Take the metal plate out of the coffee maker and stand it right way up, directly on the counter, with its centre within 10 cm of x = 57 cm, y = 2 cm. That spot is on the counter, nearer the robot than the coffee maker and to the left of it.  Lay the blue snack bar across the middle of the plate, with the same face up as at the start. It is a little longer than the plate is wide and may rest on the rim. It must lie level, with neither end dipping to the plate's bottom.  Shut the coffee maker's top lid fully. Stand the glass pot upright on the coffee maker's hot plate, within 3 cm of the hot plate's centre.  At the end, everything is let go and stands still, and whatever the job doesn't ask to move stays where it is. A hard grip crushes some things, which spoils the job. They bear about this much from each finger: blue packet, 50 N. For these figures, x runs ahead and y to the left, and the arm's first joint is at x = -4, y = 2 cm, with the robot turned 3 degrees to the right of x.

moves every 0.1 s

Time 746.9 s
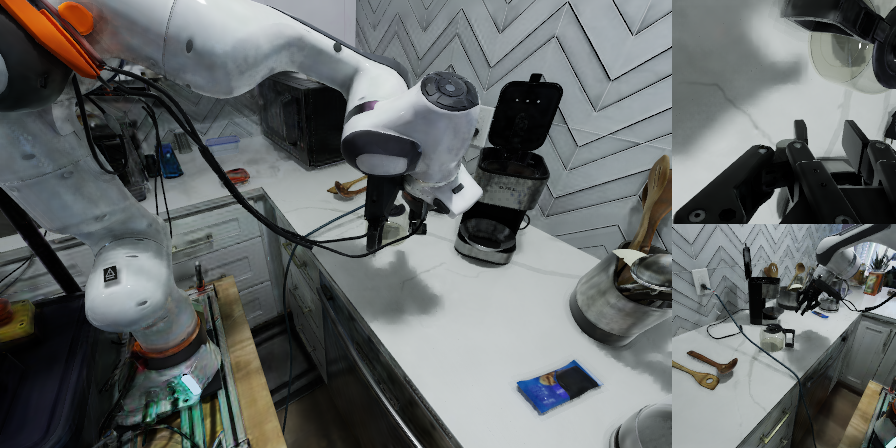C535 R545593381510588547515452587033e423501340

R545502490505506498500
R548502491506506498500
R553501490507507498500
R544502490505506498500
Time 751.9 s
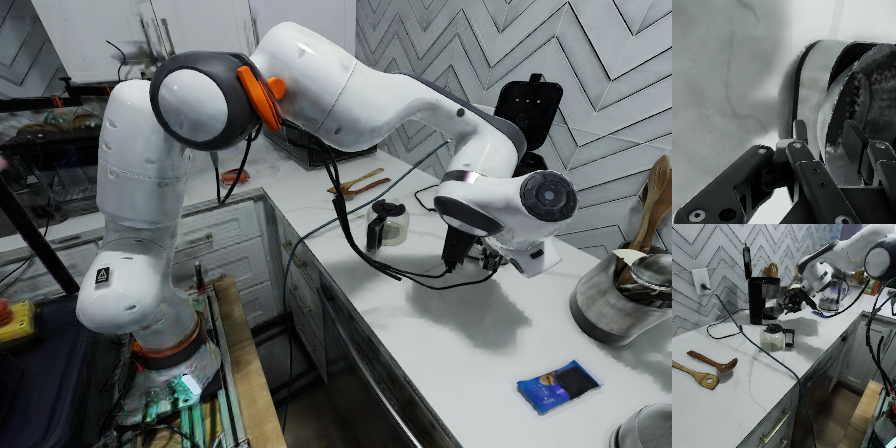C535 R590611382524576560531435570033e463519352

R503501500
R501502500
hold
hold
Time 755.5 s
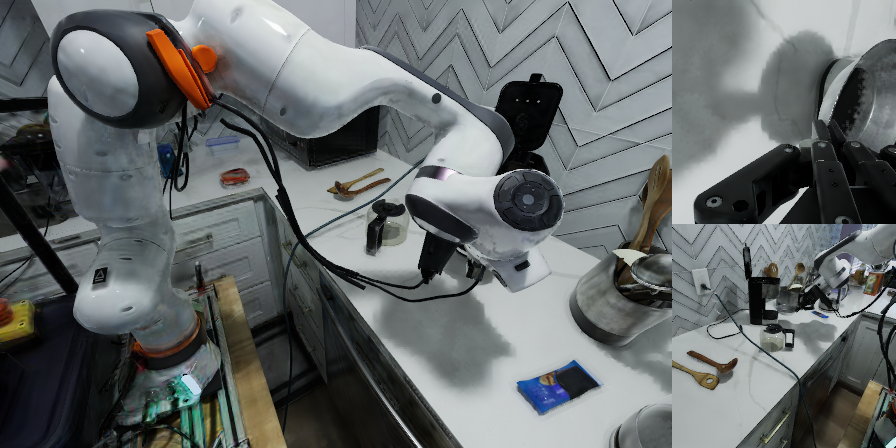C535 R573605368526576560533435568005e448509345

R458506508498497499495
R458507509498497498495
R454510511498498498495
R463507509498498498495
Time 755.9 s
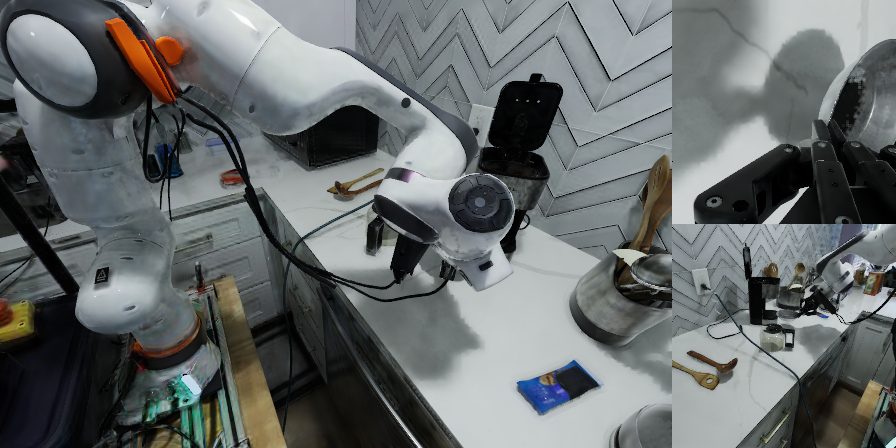C535 R561608372525576560532435569005e440505344

R472514507
R481519504
R488524502
R493524502
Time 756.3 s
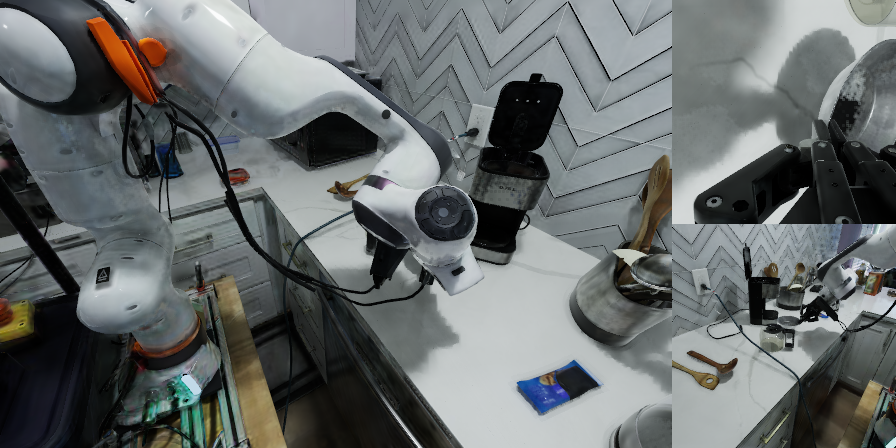C535 R554614373524577559531436570005e436504343

R498517502
R503515501
R507513500
R509513500
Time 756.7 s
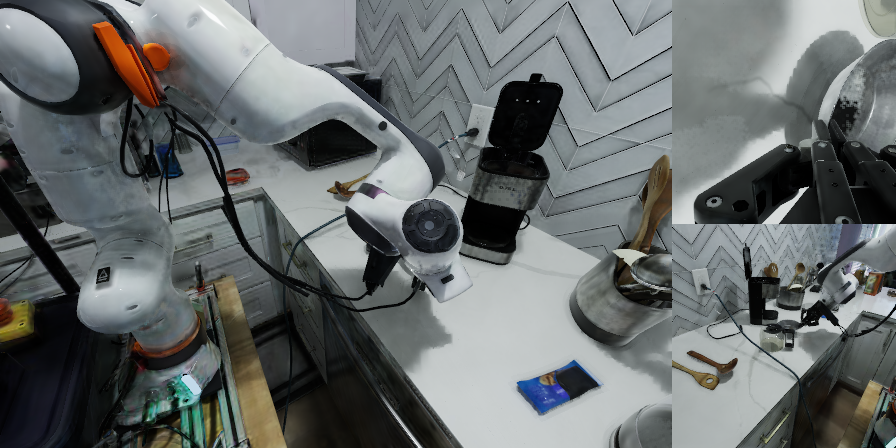C535 R551618374524577560531436570005e436504344

R510514500
R511514500
R511514500
R511514500
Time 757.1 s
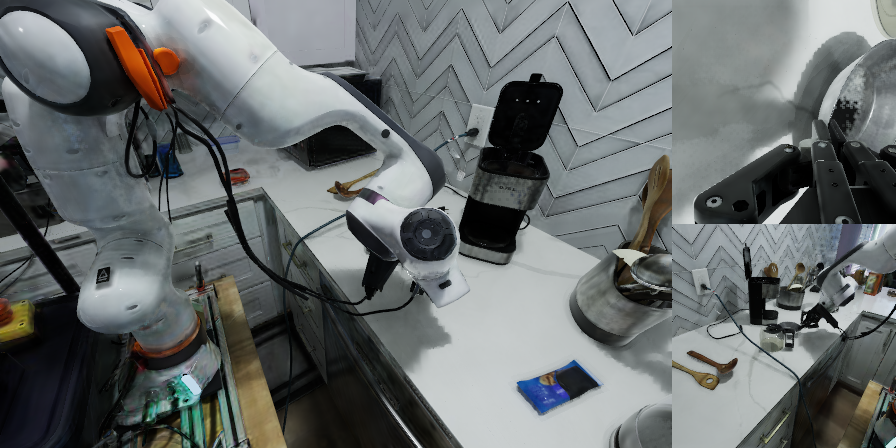C535 R551621374524577560531436570005e438505344

R511511500
R511508500
R511505500
R512503500
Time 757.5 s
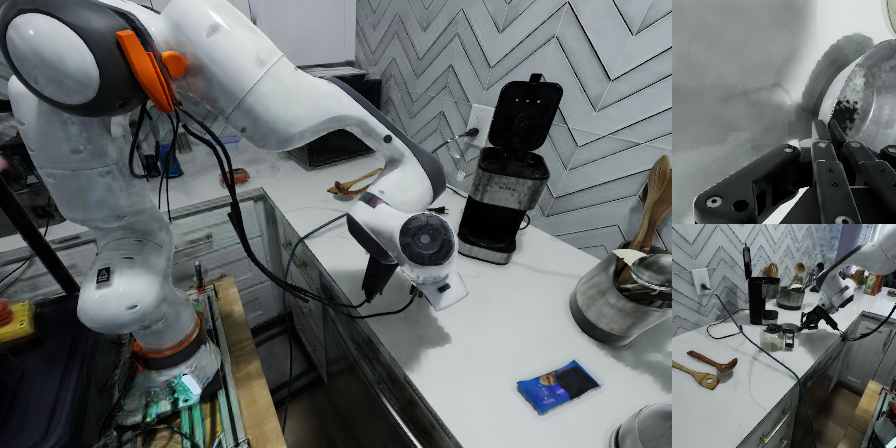C535 R551623374525577559531436570005e439505345

R511502500
R510501500
R508500499
R505500499
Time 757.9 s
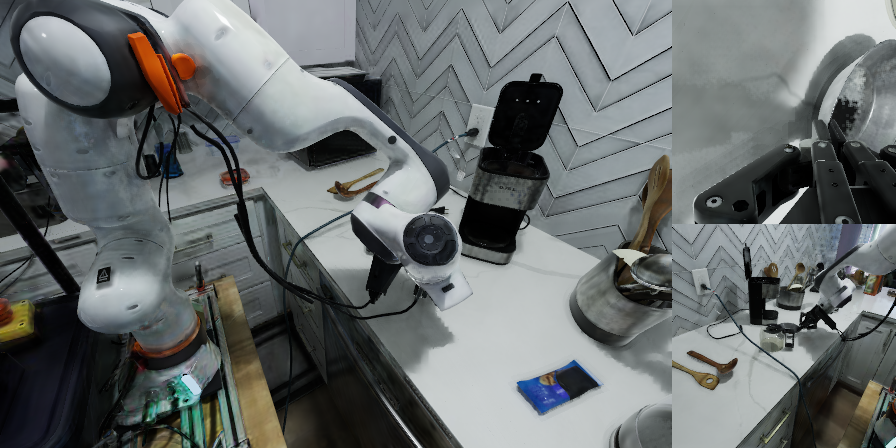C535 R553623374525577559530436571005e441506345

R502500499
hold
hold
R498499500
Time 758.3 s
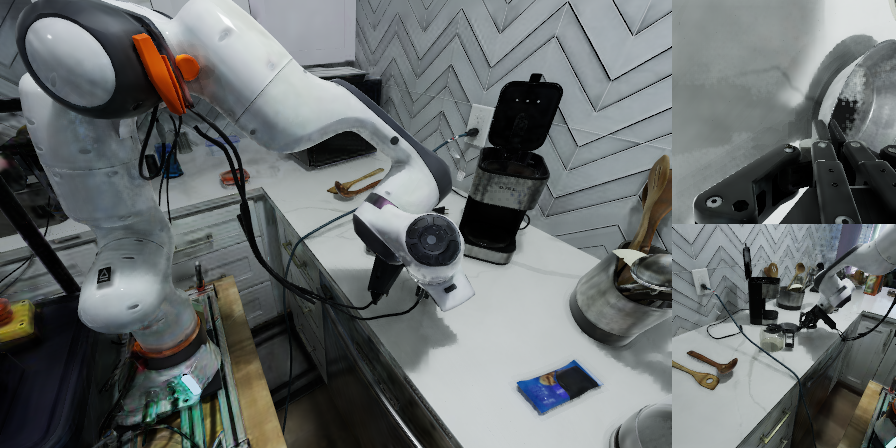C535 R554624373526577559530436571005e442506346

R498498500
R498499501
R498499501
R498498501
R498498501
R498499500
R498499500501500501515
R498499500501500501515
R498499500501500501514
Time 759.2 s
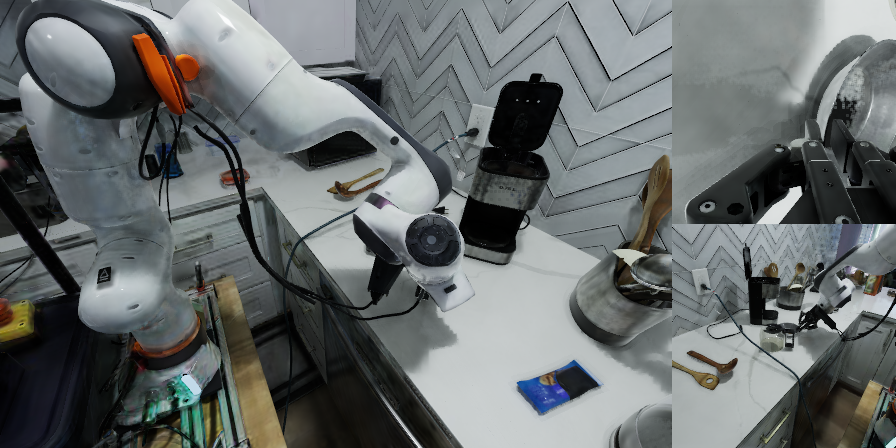C535 R554624373525577559530436571018e442506346

R498499500
R499499500
R499499500
hold
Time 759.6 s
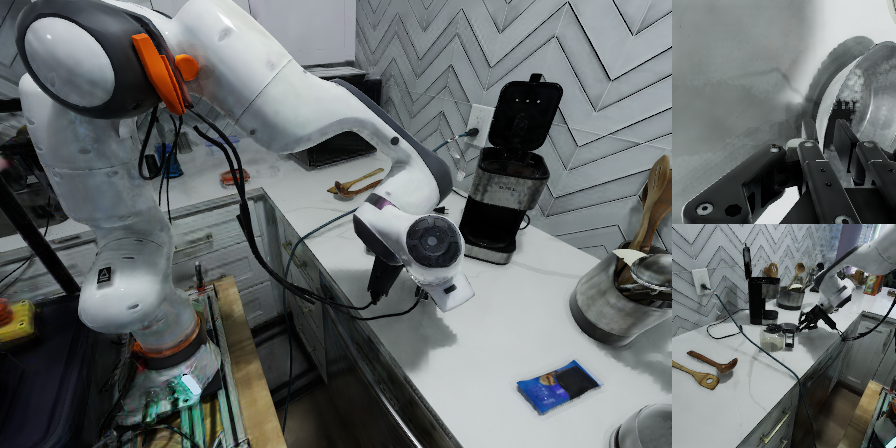C535 R554624374525576559530436570020e441506345

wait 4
R496487492
R493474484
R490453482499498499500
R487437484498497499500
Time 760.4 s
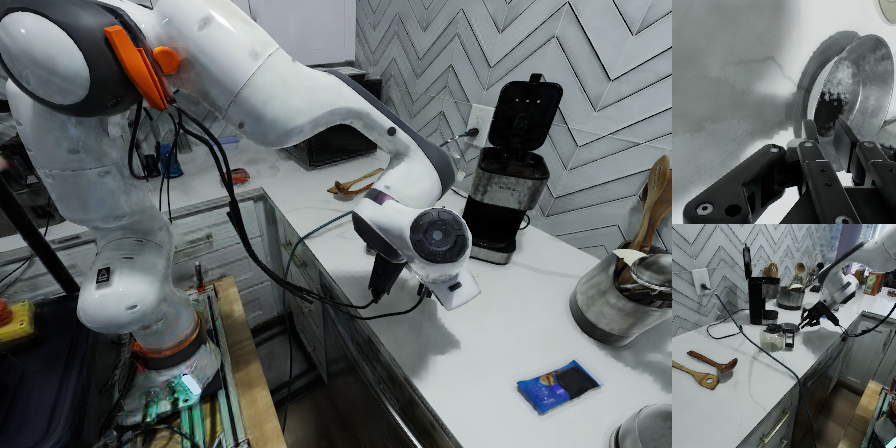C535 R554616370525576560529435571020e437504343

R482438496495491495500
R477445507493486491500
R474463515491482489500
R472478520489480489500
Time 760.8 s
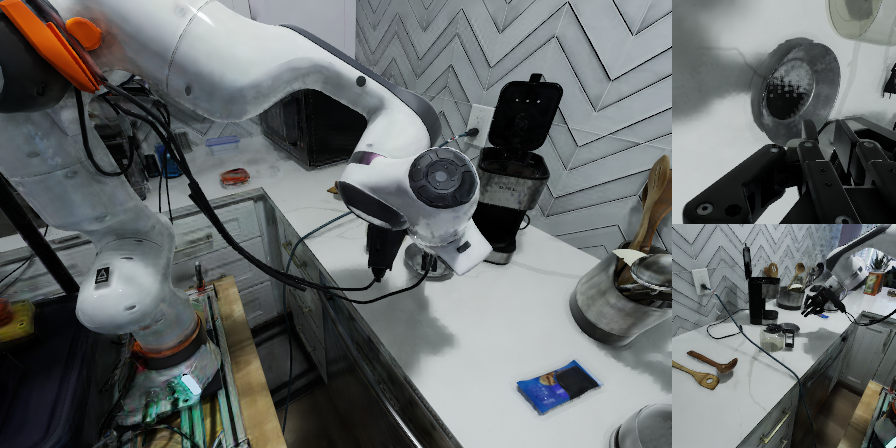C535 R550599371524577559514437577020e425501339

R472490522488478488500
R474495522487476487500
R476498520487476485500
R478498518487476484500
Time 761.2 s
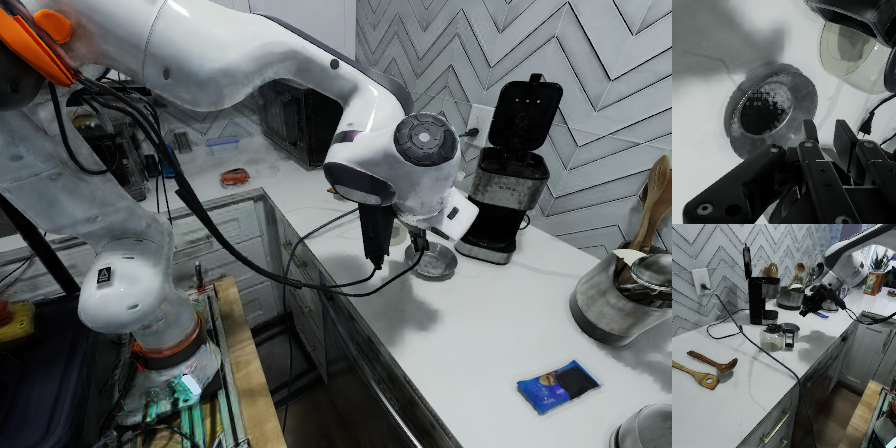C535 R542595378520581556490445583020e418501338

R479499518488477484500
R480499517487477483500
R480500518487477483500
R480501518487477482500
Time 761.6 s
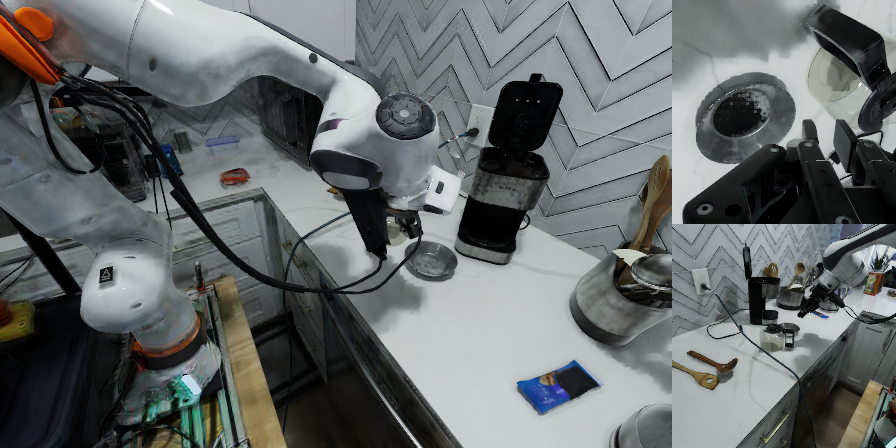C535 R537594384518584552465456583020e413500337

R481502518488477482500
R481503518488477482500
R481505518488477482500
R482506518487477482500
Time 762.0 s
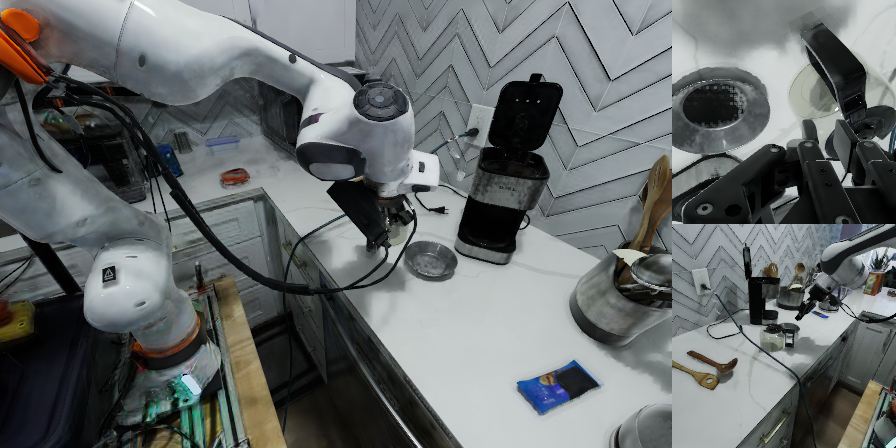C535 R531594390519586548442471576020e408501336

R483507517488478483500
R485507515489480484500
R488507512491482486500
R493505507493488489500
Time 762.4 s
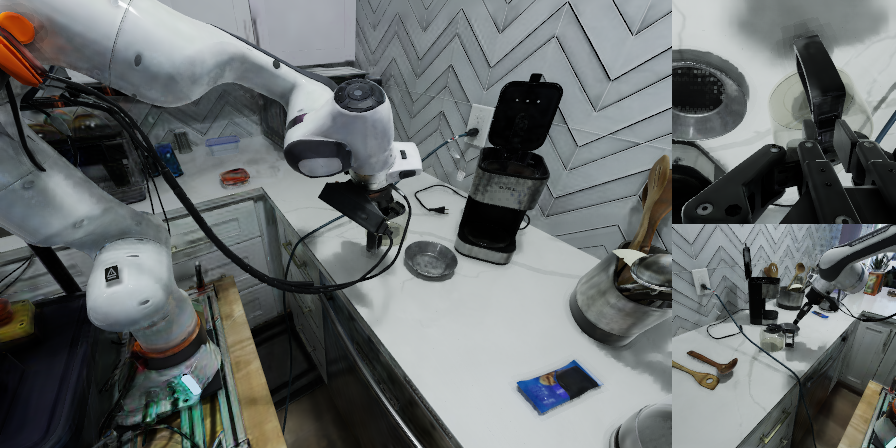C535 R526596395520588544426484566020e405501335

R495505505494490490500
R496504505495491491500
R496505506495490491500
R495505507495490491500
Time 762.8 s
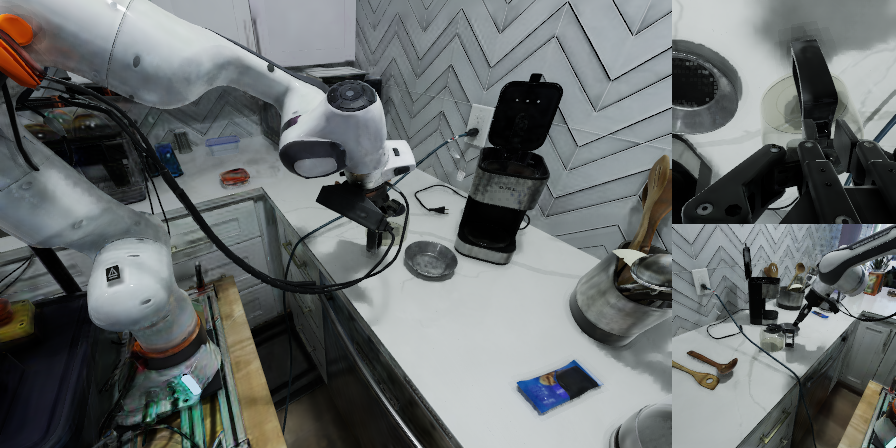C535 R524597396521588542421490560020e404501334

R495505507495490490500
R496504507495491491500
R498503505496493492500
R500501502497495493500
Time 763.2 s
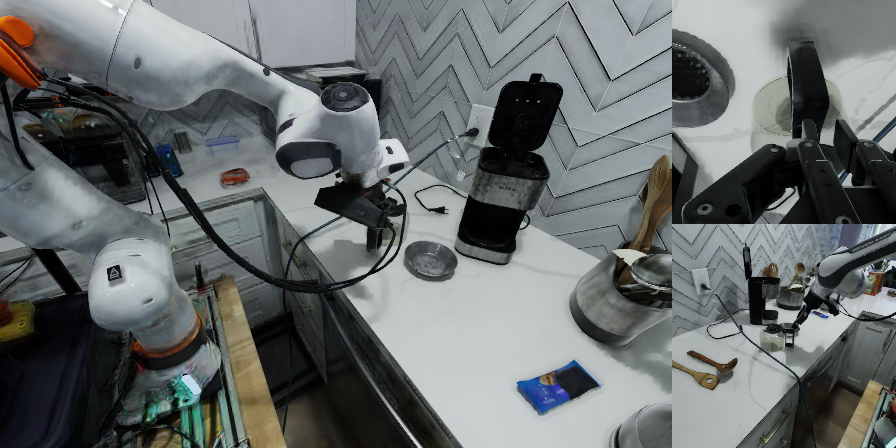C535 R522598398521589541417494555020e404501334

R501501501497496494500
R502500500498497495500
R502500501498498495500
R501500501498498496500
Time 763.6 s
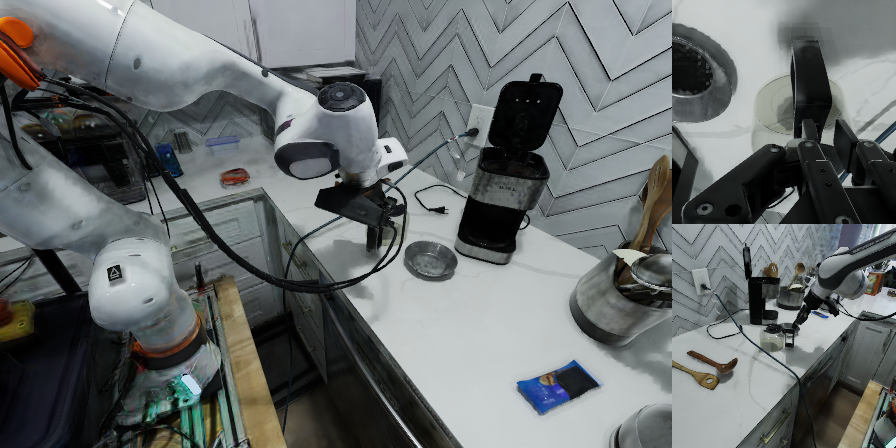C535 R523598398523588540416498554020e403501334

R500501501499499497500
hold
hold
hold
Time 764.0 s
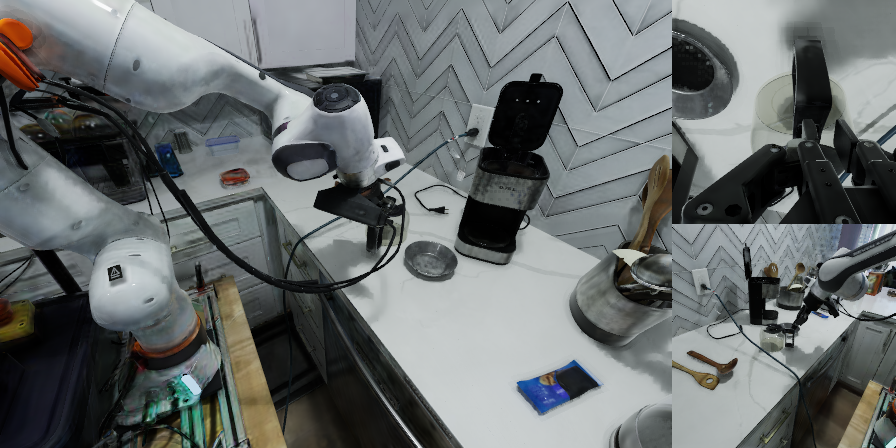C535 R523598398525588540415500553020e403501334

hold
hold
hold
R505507504500499501540
R510514508500498501540
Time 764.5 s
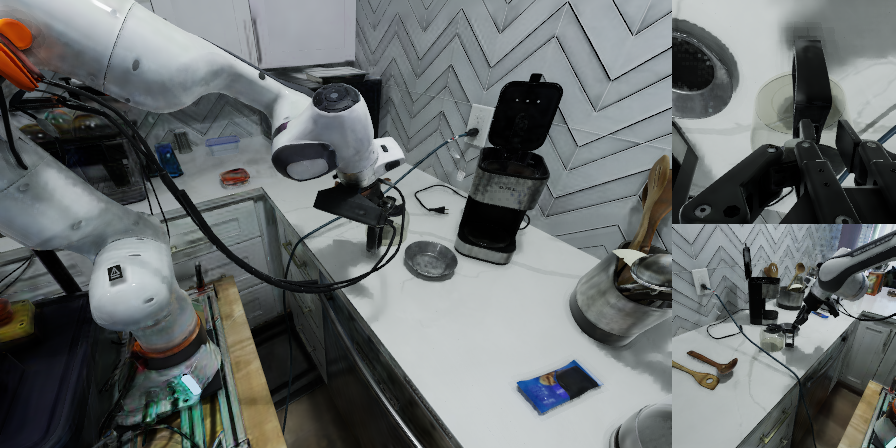C535 R523598398525588540415500553028e403501334

R513522511500498501540
R515527514501498501532
R516528514501499501523
R516525513501499501514
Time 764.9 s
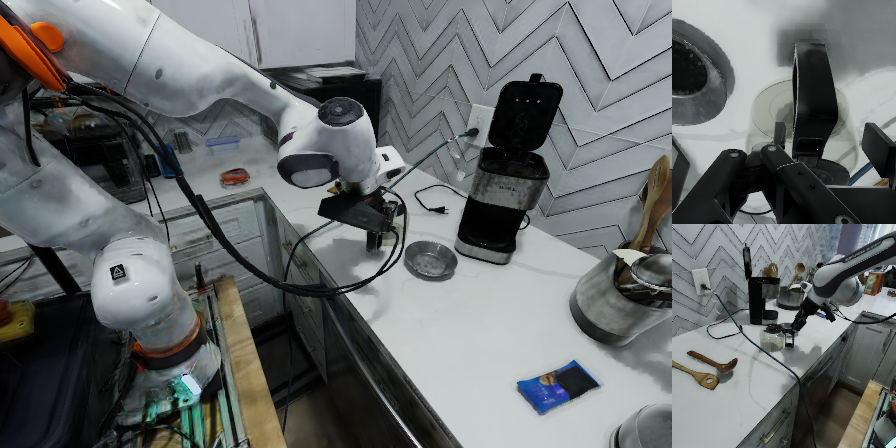C535 R524604400524588540414501551062e408501336

R514517511
R514513510
R513510510
R513510510
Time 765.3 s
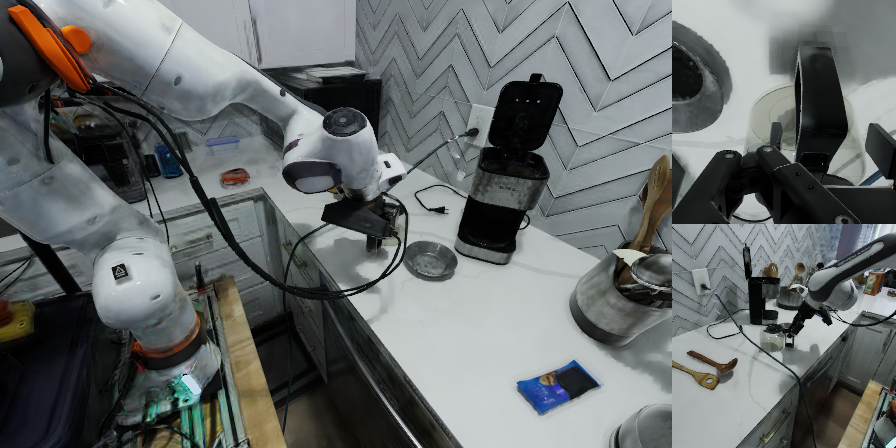C535 R525608402524588540414501550065e412500338

R512511509
R512511509
R512512509
R512509508
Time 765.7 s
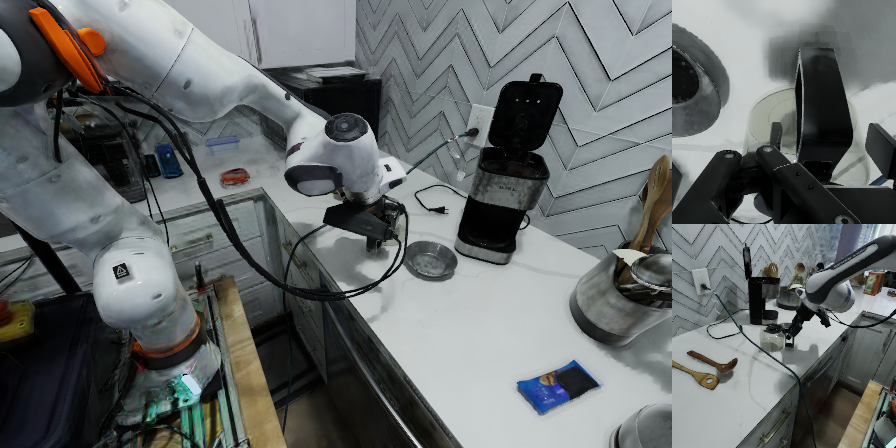C535 R526611403524588540414501550065e414500339

R511507507
R510504506
R510503506
R509502506
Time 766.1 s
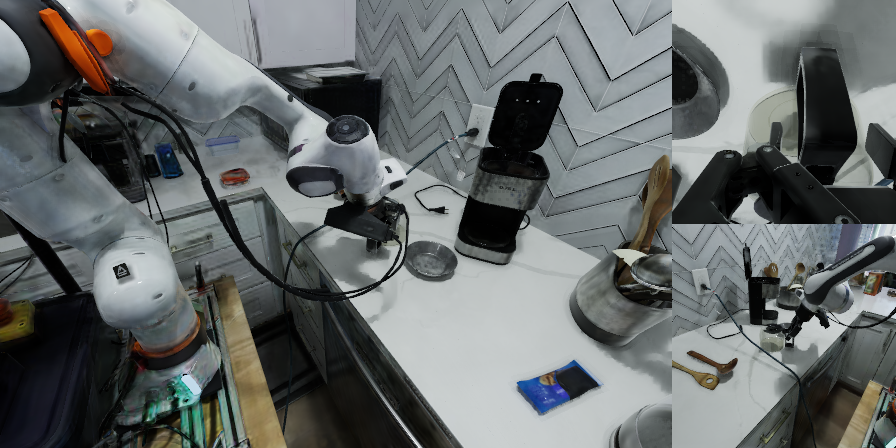C535 R526611404524588540414501550065e416500340

R509502506
R508503505
R506503503
R503502502
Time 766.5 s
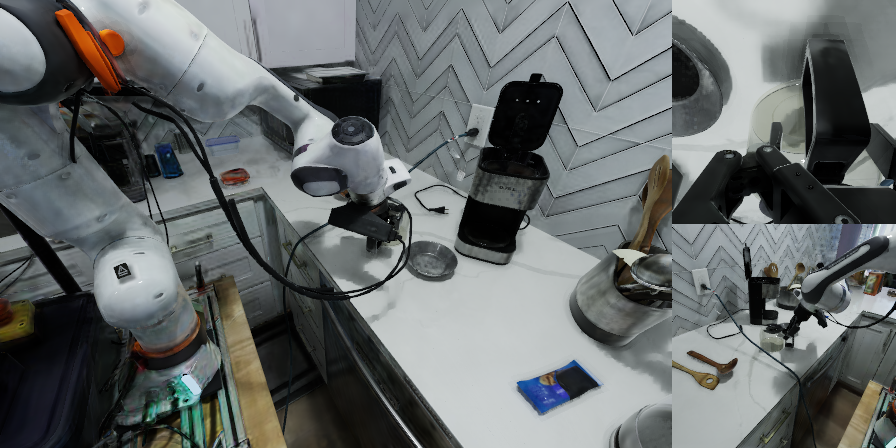C535 R528612405524588541414500551065e418501341

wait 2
R498499499
R498498499
R498498499
R498499499
R498499499
R498498499
R498499499
R498499499
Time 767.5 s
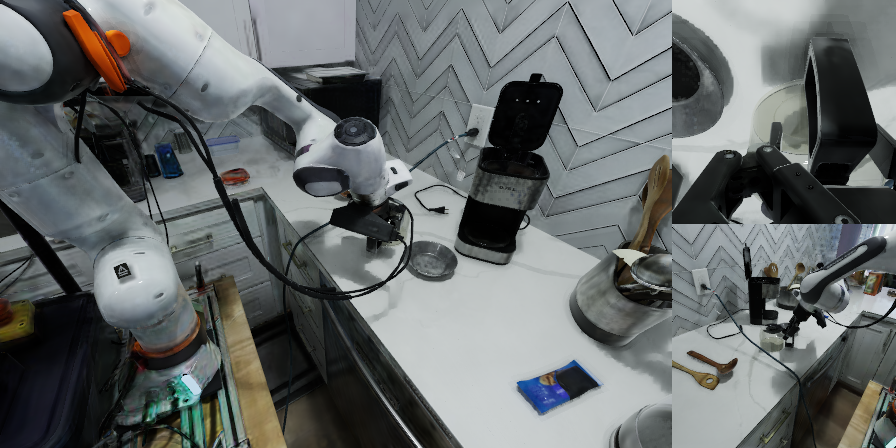C535 R529612405524588541414500551065e419501342

R498499499500500500460
R498499499500500500460
R498499499500500500460
R497500499500500500460
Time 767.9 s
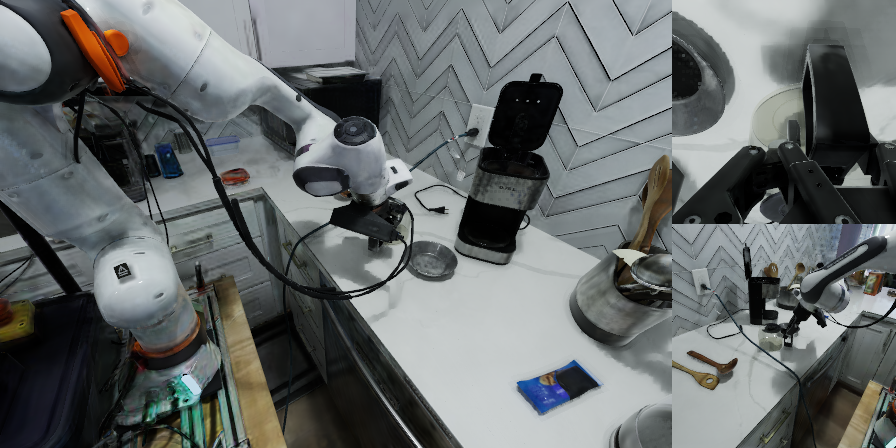C535 R529612405524588541414500551037e419501342

R497500500500500501460
R497501500500500501469
R497501500500500501472
R497501500500500501472
R497501500500500501472
R498501500
R498501500
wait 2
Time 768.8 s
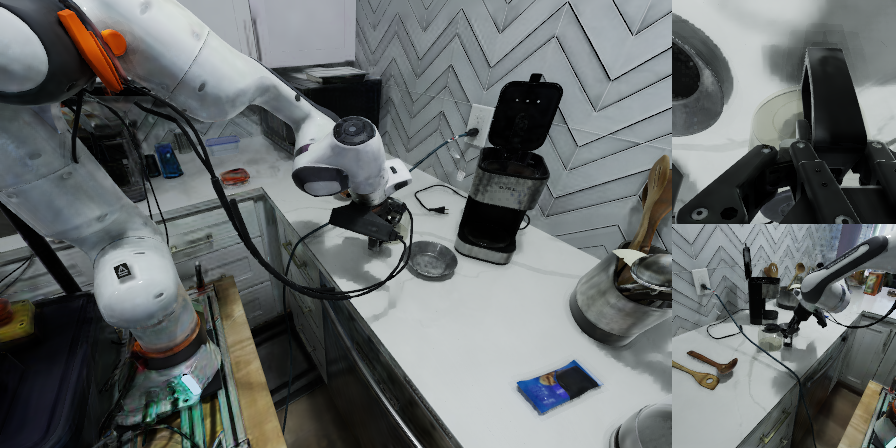C535 R529612405524588541414500551029e418501341

R502480494499502500490
R505460488499503500490
R512456475500504500490
R521455466501504498490
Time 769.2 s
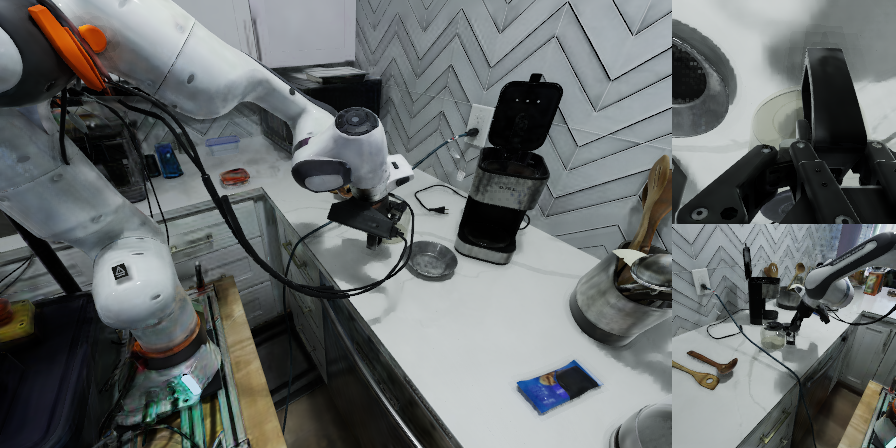C535 R528607401522589540414498551029e415500339

R527461459501504497490
R524471469500503497490
R526477469500502497490
R528479468500501497490
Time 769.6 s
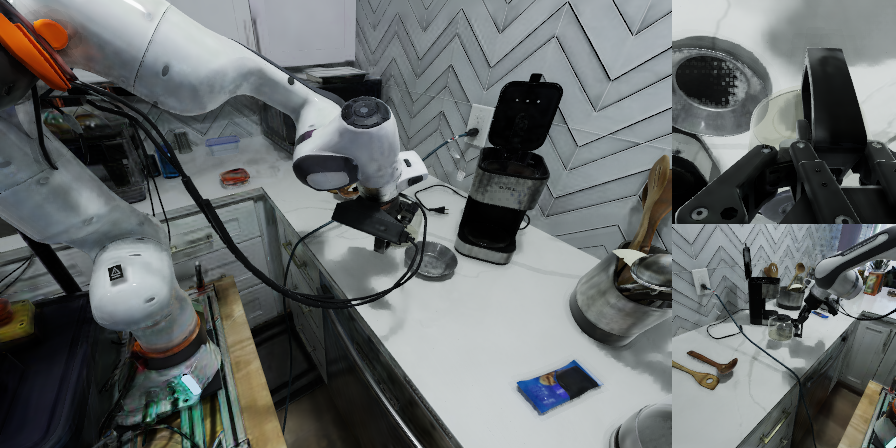C535 R532602390523589540416497555029e411501336

R532478462500500497490
R529480470499500497490
R534481469499500496490
R538483469498500496490
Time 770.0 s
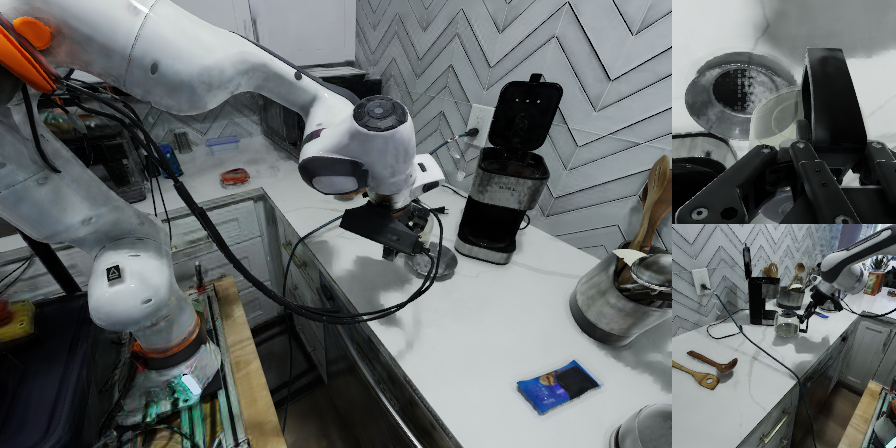C535 R536599381523588541417496556029e412501335

R544484465498500497490
R539487472498500497490
R545489472498500497490
R549491474498500497490
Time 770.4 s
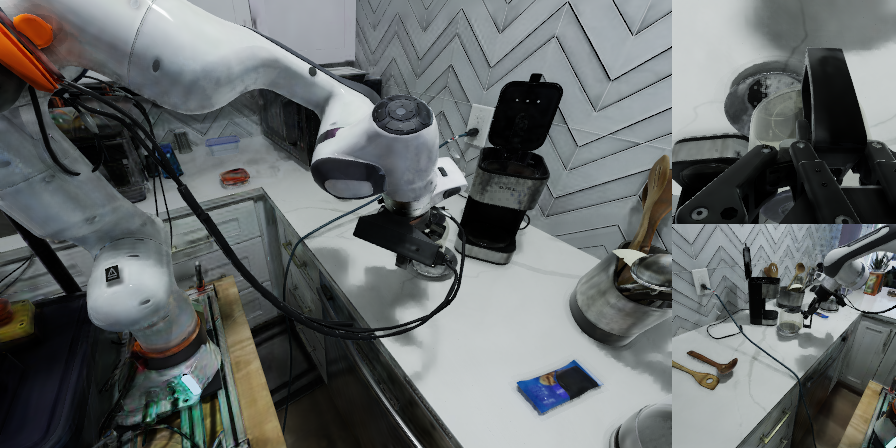C535 R542598372524588540417497556029e416501335

R555491472498501497490
R548492478499501497490
R552493480
R555495481
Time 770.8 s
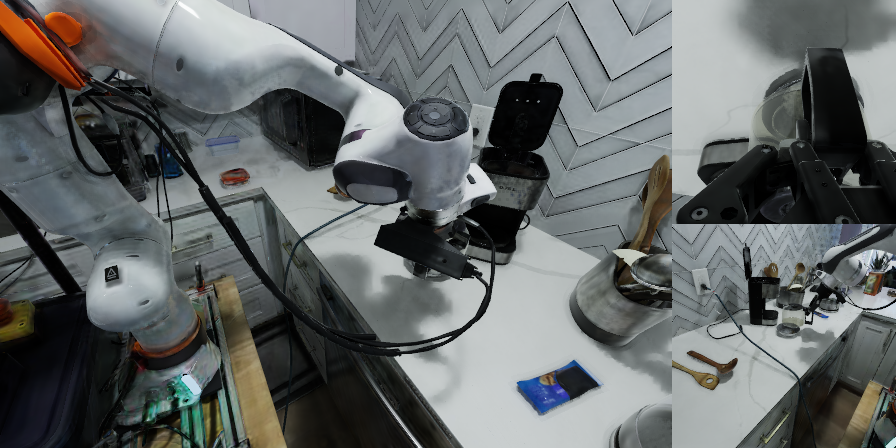C535 R551598365524589539418497557029e423501338

R558495480499501497490
R553495483
R550496486
R546496490
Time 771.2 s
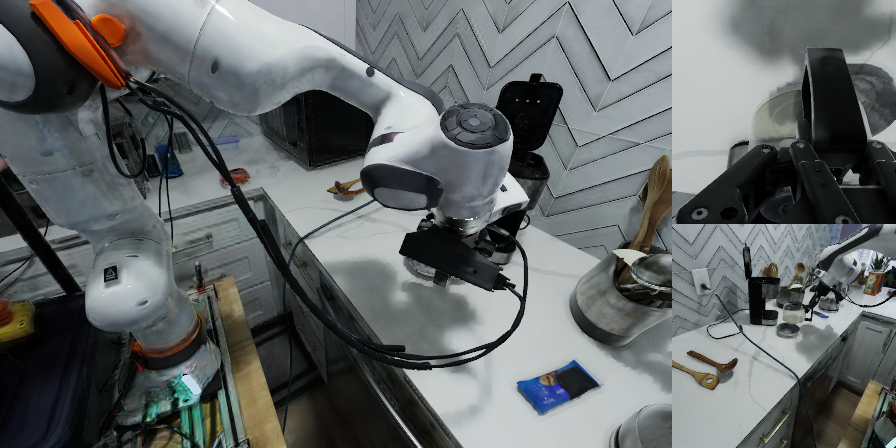C535 R560599360525589539419497558029e431503341

R543495492
R540495492
R537495493
R534494493
